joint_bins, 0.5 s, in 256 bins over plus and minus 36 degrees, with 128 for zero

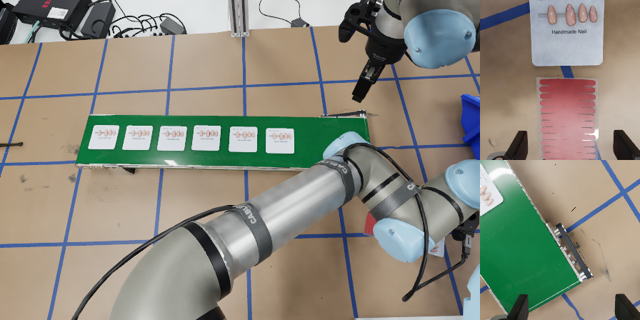R joints 86 -73 88 -106 -90 -59, 612 -290 210, 0 1 -100, 82 -57 -1, 83. L joints -147 -140 -61 -68 92 52, 328 -356 39, 0 0 -100, -95 31 0, 79. Camera 173 -22 811, 41 4 -91, -2 -100 -5

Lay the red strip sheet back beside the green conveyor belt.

128 128 128 128 128 128 241 128 126 127 131 128 128 230
